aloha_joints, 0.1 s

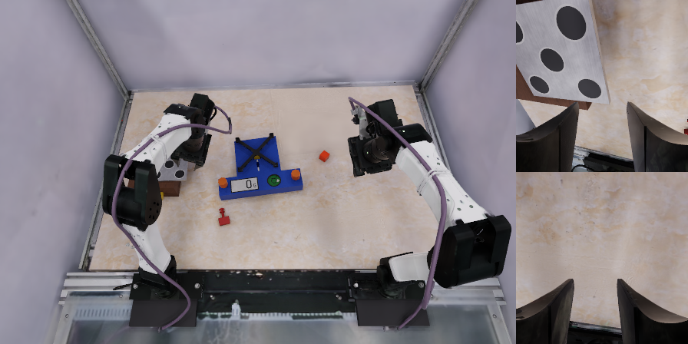R joints 12 77 69 -57 1 1, 281 -249 170, 39 7 -92, 19 -98 0, 40. L joints -16 105 85 -61 -19 -5, 347 267 114, 22 28 -93, -13 -94 -32, 47. Camera -169 10 967, 49 4 -87, 0 -100 -4
[-0.280, 1.832, 1.483, -1.063, -0.340, -0.081, 0.53, 0.214, 1.346, 1.198, -0.992, 0.023, 0.012, 0.46]

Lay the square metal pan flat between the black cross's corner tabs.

[-0.354, 1.824, 1.425, -1.002, -0.577, -0.186, 0.53, 0.214, 1.346, 1.198, -0.992, 0.023, 0.012, 0.45]
